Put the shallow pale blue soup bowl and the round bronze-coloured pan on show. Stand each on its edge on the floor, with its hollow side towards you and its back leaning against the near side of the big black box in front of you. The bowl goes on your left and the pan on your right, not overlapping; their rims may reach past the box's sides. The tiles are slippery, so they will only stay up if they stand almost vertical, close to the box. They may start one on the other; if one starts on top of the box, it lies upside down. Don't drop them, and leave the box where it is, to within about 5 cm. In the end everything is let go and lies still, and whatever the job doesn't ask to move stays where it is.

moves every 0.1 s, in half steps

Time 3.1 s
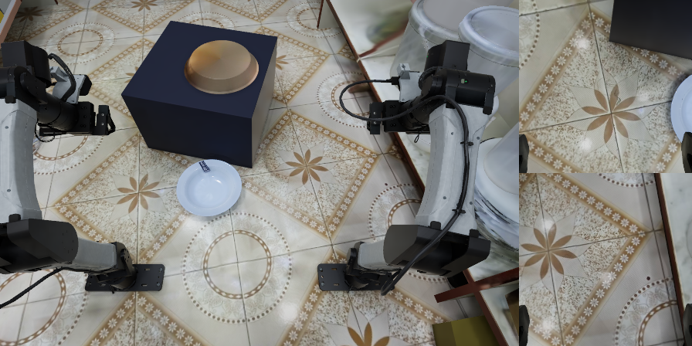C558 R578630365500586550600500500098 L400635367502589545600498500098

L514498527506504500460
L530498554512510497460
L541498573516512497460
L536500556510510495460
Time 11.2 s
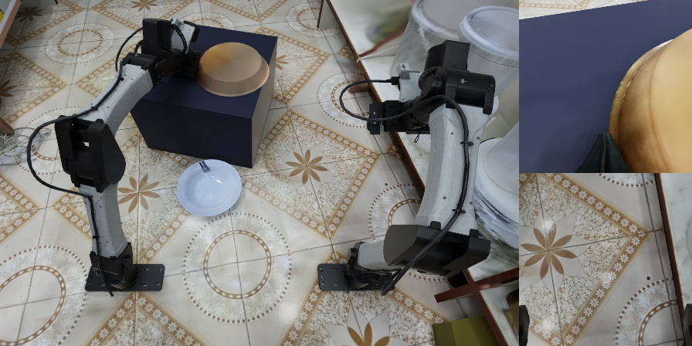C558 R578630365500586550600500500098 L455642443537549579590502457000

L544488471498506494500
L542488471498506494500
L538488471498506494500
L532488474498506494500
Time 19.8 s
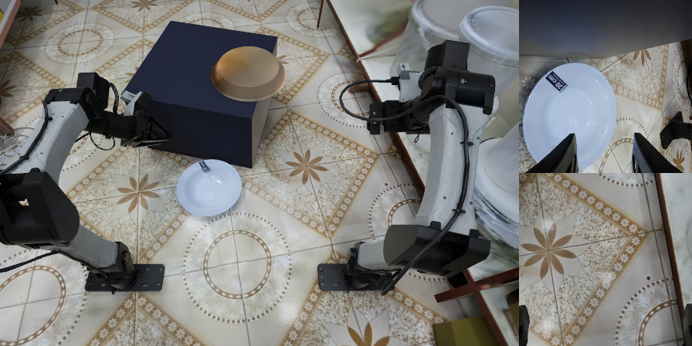C558 R578630365500586550600500500098 L439654374574564521568430476036

L476550478491502491500
L477558482489502491500
L475570482487500489500
L472590478481500487500
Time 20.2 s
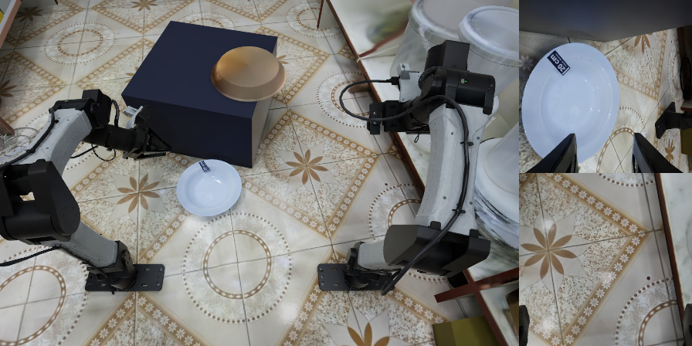C558 R578630365500586550600500500098 L438662370578561515563425481036

L477566486487500491500
L477562488491500491500
L475568486491500489500
L473576484487498489500
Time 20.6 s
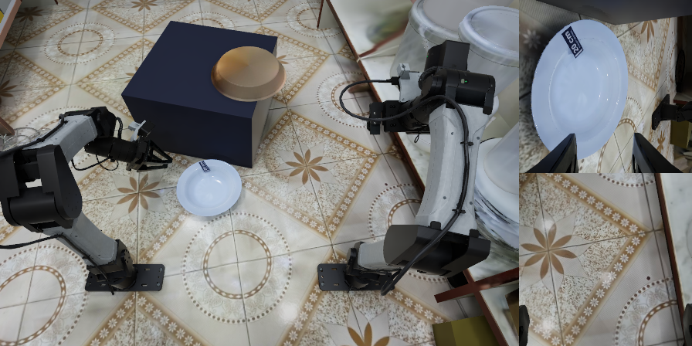C558 R578630365500586550600500500098 L436673367581558507558419489036

L475576484487500491500
L477562486493500490500
L477556488495500492500
L479542489498498494500
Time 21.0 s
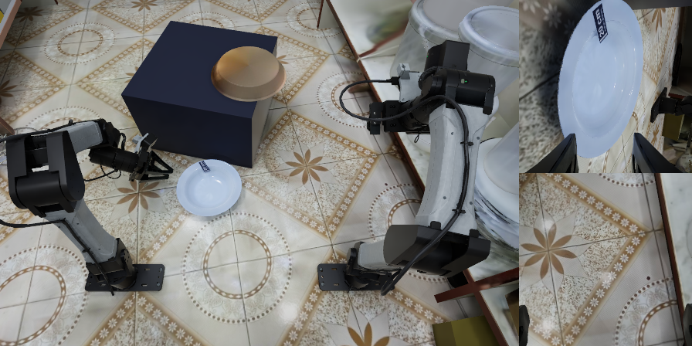C558 R578630365500586550600500500098 L435685364584554500554416496036

L481534491500498494500
L481532491500496494500
L481532491498496496500
L481530489498496496500
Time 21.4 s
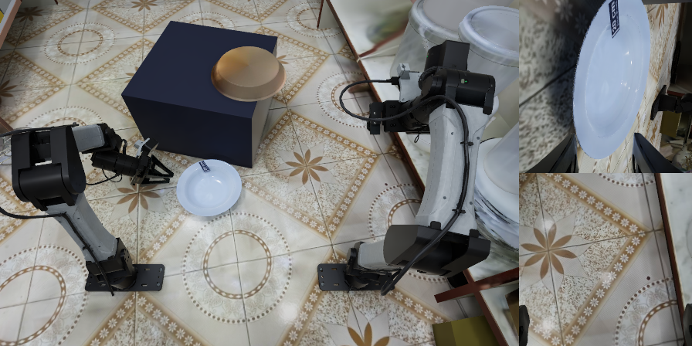C558 R578630365500586550600500500098 L434688364586552498552414498036

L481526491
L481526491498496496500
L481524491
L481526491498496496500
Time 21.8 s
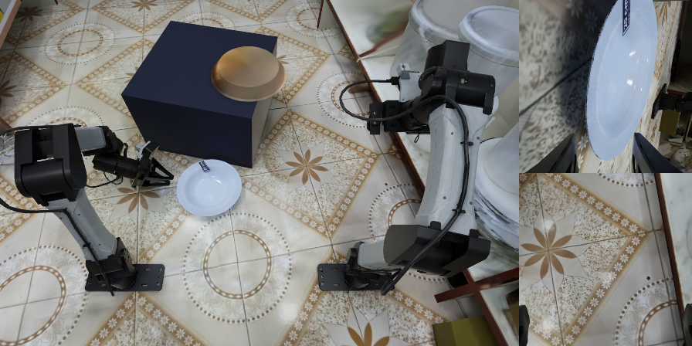C558 R578630365500586550600500500098 L434691363586550497550414499036

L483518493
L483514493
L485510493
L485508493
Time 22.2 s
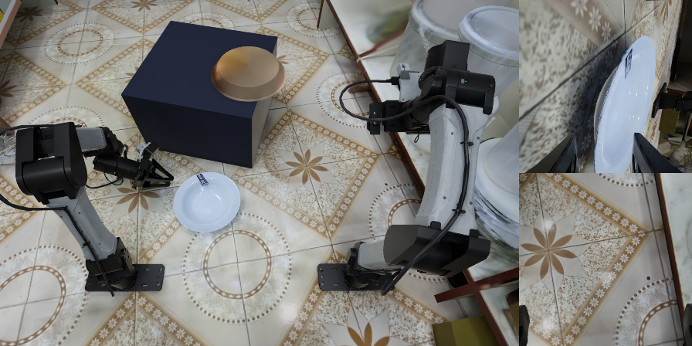C558 R578630365500586550600500500098 L434692363587550496550413499036

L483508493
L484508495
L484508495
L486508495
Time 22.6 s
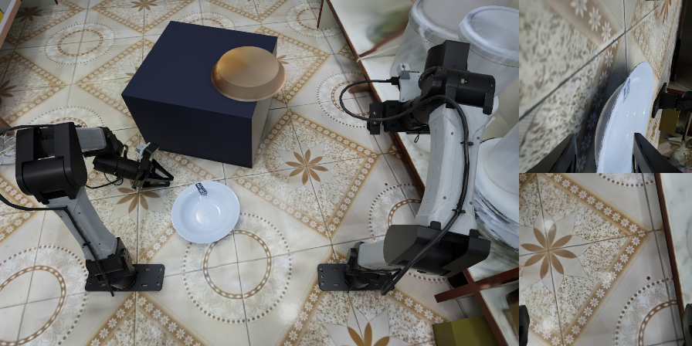C558 R578630365500586550600500500098 L434692363587550496550413499036

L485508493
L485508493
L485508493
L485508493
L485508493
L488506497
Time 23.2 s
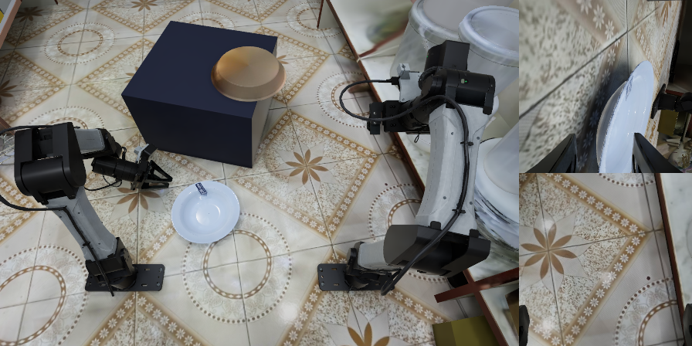C558 R578630365500586550600500500098 L433693362587549498549413501036

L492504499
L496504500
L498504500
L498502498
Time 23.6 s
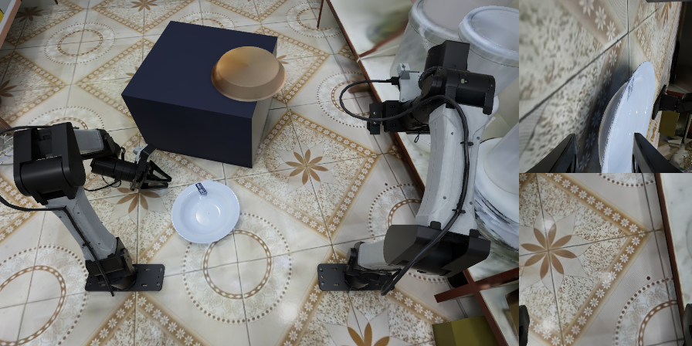C558 R578630365500586550600500500098 L432693363587549498549413500036

L498502498
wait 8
L498502472500502500500
L498502444500506500500
L497500424502510502500
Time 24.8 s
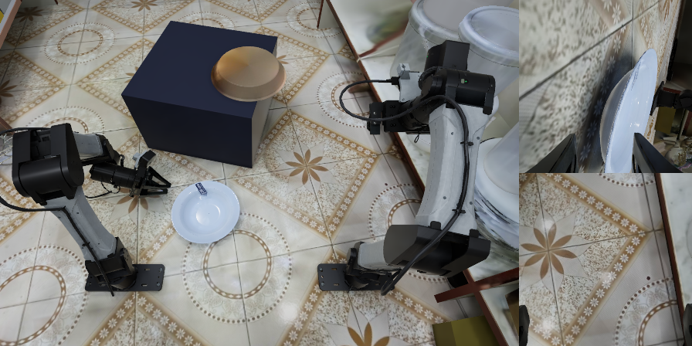C558 R578630365500586550600500500098 L432695358588548497548412503036

L496492420506512504500
L505498431510514505500
L516508441511512507500
L513508463509510507500
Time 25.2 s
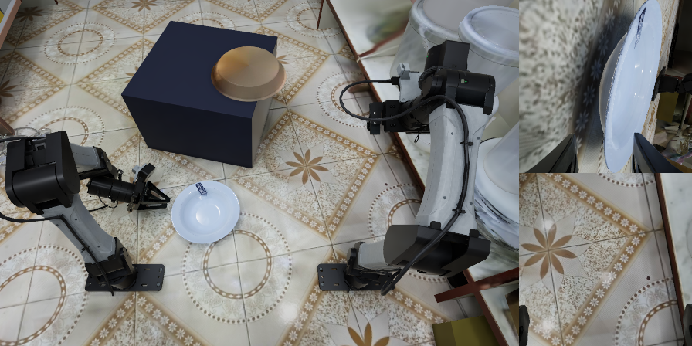C558 R578630365500586550600500500098 L433695345588547494547412501036

L521508481506508506500
L528512492506506506500
L534512494502504504500
L528502496
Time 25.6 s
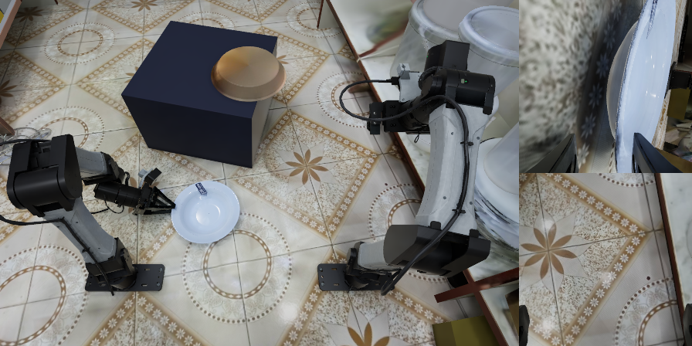C558 R578630365500586550600500500098 L436699344587549493549413496036

L524498498
L522496500
L522496500
L522496500
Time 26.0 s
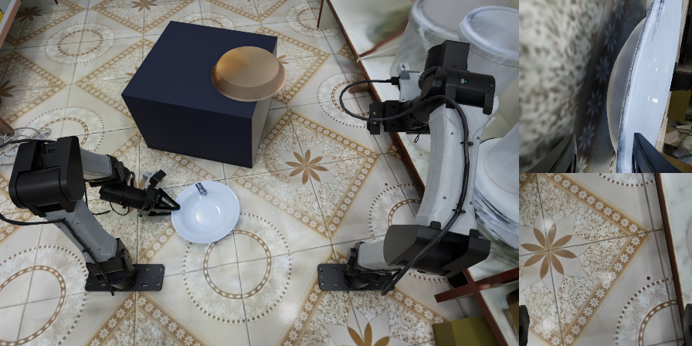C558 R578630365500586550600500500098 L439701343587549493549413496036

L522496500
L522496500
L518494501
L512492499
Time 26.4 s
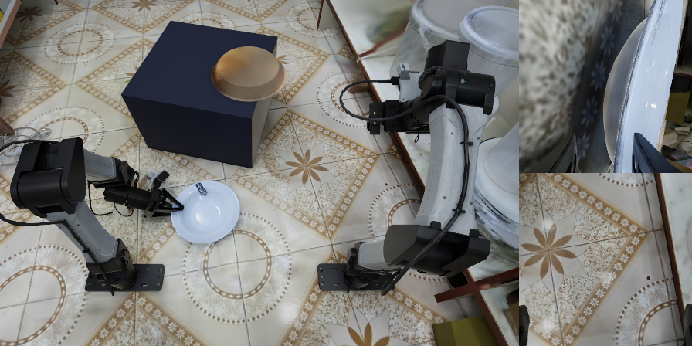C558 R578630365500586550600500500098 L442701343587548493548413497036

L506494498
L504494500500502502495
L504494500502502504495
L504494502
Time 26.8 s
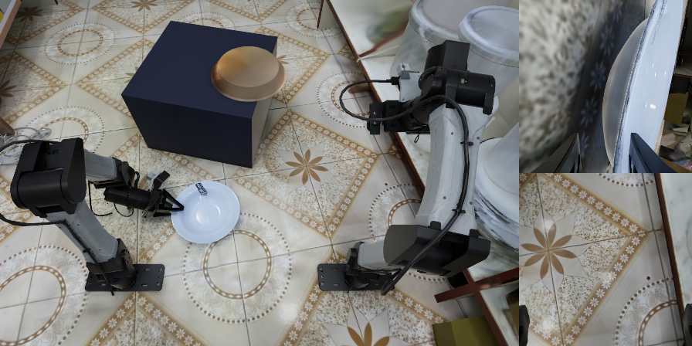C558 R578630365500586550600500500098 L442701343587548494548412499032

L504494500
L504494500
L504494500
L504494502502504502468
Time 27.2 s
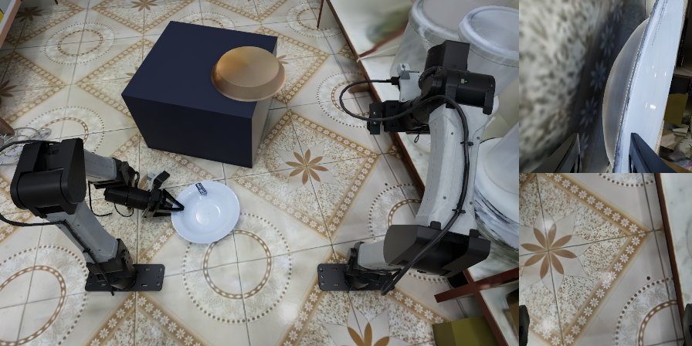C558 R578630365500586550600500500098 L443701343588548494548412499022

L504494502502504502468
L500498502502502504490
L498504500503504508494
L498504500503504508494
L498504500503504508494
L498504498501504508494
L498504498501504508494
L498504500501504508494
L498504500503504508494
L498504500503504508494
L498504500501504508494
L498504498501504508494
L498504500501504508494
L498504500501504508494
L498504500501504508494
L498504500501504508494
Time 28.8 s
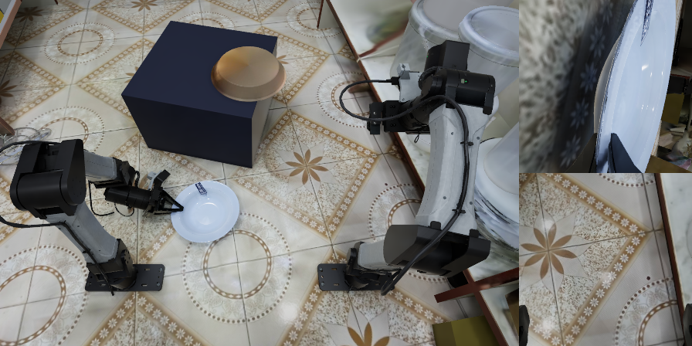C558 R578630365500586550600500500098 L443700343588547494547412498007

L498504500501504508494
L498504500500502506494
L496504500
L496504500
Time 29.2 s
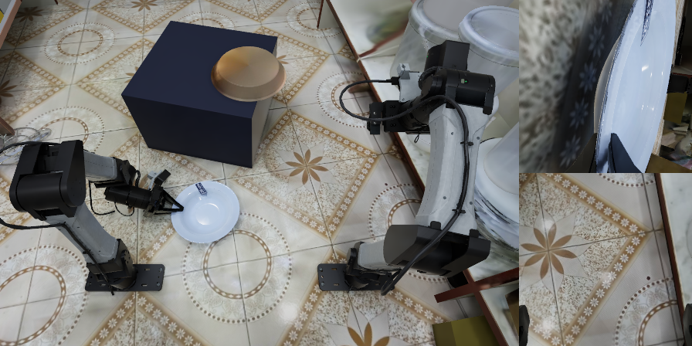C558 R578630365500586550600500500098 L443700343588548494548412497007

L496504500
L496474500511510511494
L496444500523518518494
L494422506536524522494
L496410522543526515494
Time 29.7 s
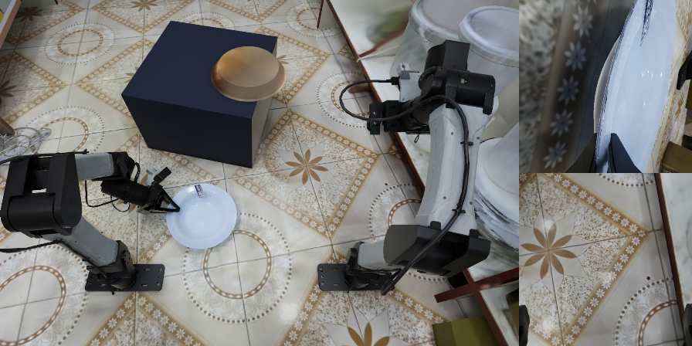C558 R578630365500586550600500500098 L441694341578561488559421485007

L492414533545526509494
L489422537547528507494
L485428537547530507494
L483430539549532507494
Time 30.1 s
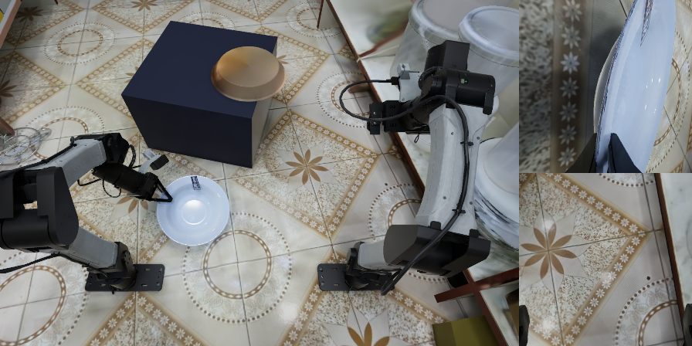C558 R578630365500586550600500500098 L437685345569572489564433463007

L481430539549532507494
L481430539549532507494
L481430537547532507494
L479428538547532507494
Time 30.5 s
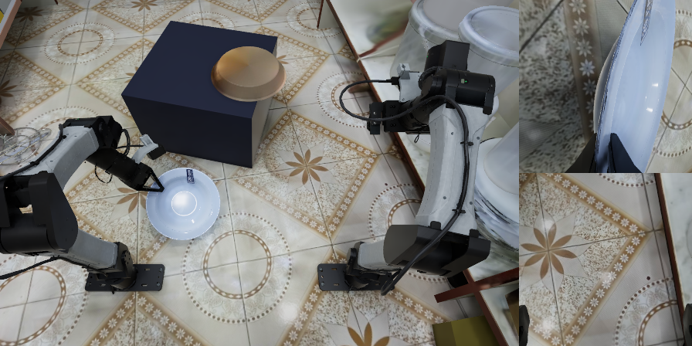C558 R578630365500586550600500500098 L433677349559580492562449440007

L479432538547534509494
L479434538547534509494
L476436536547532509494
L476438534547532509494
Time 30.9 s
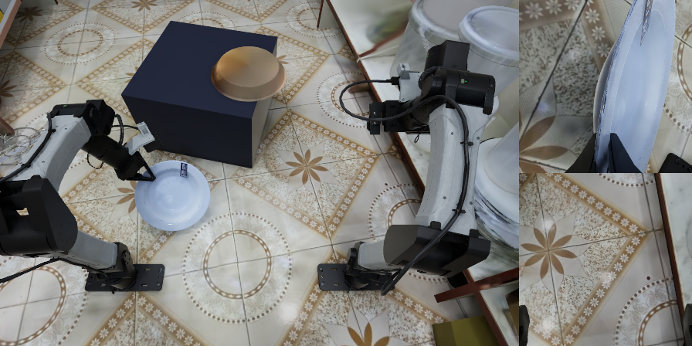C558 R578630365500586550600500500098 L428670354549587499554469422007

L476440534547532511494
L476442534545534511494
L476446532545534511494
L474448532545534511494
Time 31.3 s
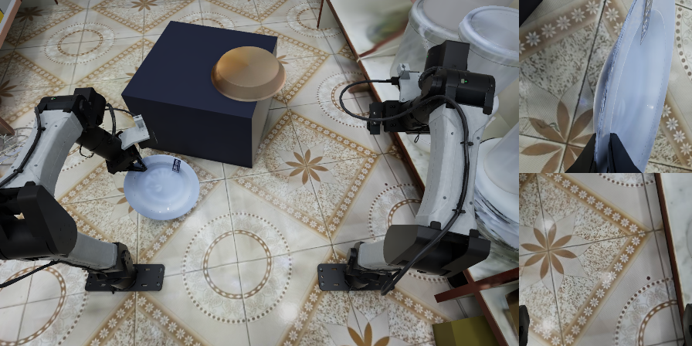C558 R578630365500586550600500500098 L423665358541591508543489410007

L474450532545534513494
L474450534547534513494
L474452536549534515494
L474454536549534515494
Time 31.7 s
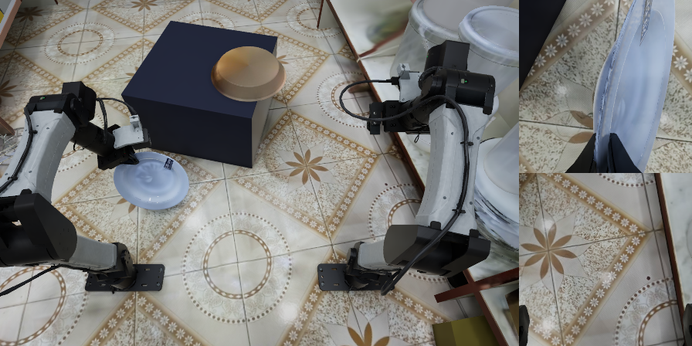C558 R578630365500586550600500500098 L419662362534592518530508405007

L474456534547536515494
L474458534545536515494
L476462530543536515494
L480464527541532513494
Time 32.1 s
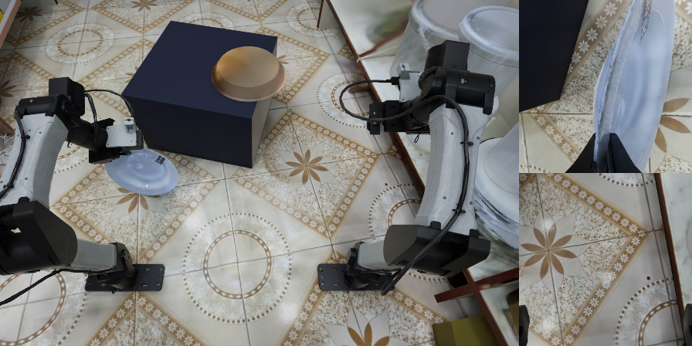C558 R578630365500586550600500500098 L413658368528590533511532406007

L489472517531526508494
L493478511524522506494
L495484508520520505494
L495482510520518503494
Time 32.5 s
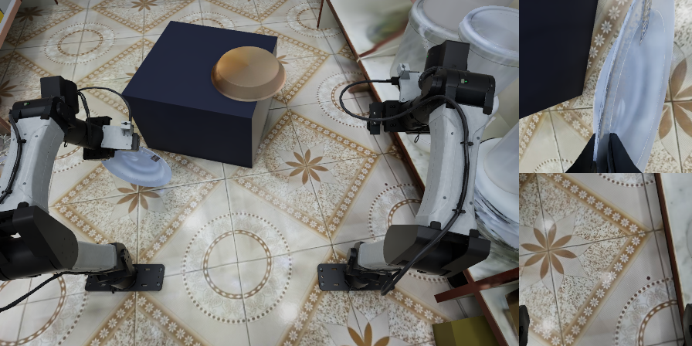C558 R578630365500586550600500500098 L411657370525588540499542409007

L495482510522516502494
L495480510522516502494
L497480508520516501494
L501480508518514499494
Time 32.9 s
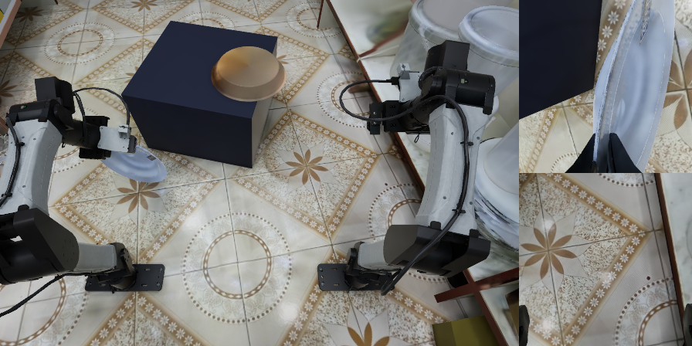C558 R578630365500586550600500500098 L409656371523587544493547412007

L504482506514512497494
L508484503512510495494
L508482503512508493494
L508484503509506491494
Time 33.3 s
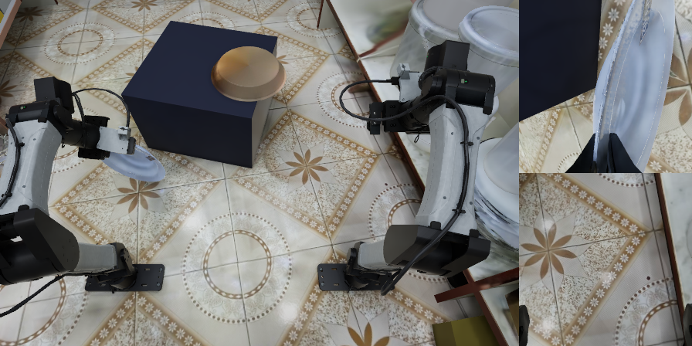C558 R578630365500586550600500500098 L408656371523586545489548413007

L508482503509506491494
L510482503509504491494
L510482503509504491494
L510482503509504491494
L510482503509504491494
L510482503509504491494
L510482503509504491494
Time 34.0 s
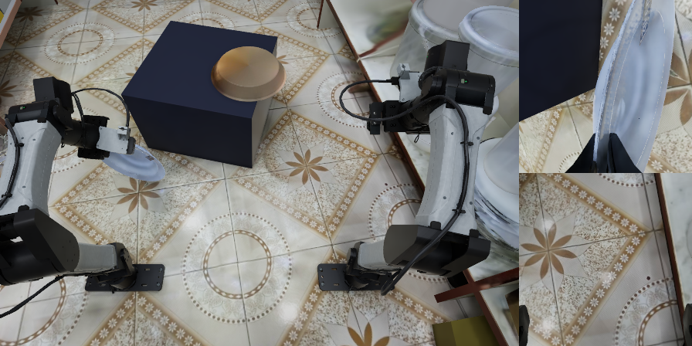C558 R578630365500586550600500500098 L408656371523586546489549414007

L510484501509504491494
L508490501506504494494
L506496502504504496494
L504500502
